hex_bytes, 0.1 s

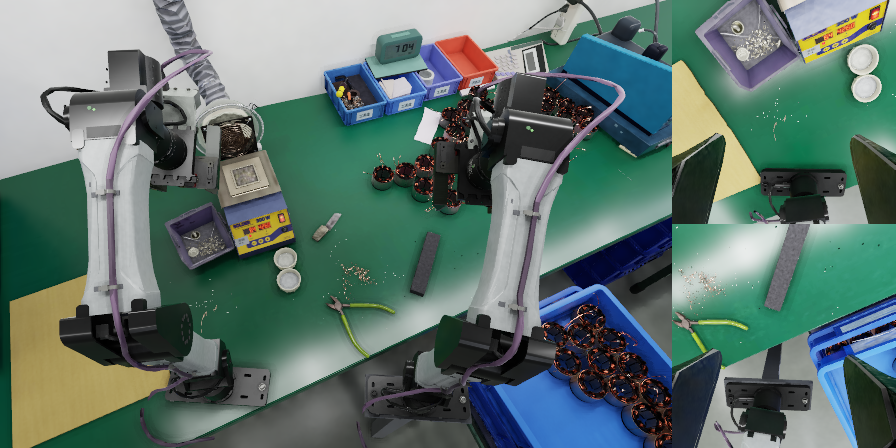R 236 552 393, 3 89 45, 100 0 -6, 87. L -244 542 420, 1 88 48, 100 1 -4, 87. Camera 852, 2 85 53, 100 -2 0

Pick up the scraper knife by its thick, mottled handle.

8087C38417E97FA830000800800800800800800000
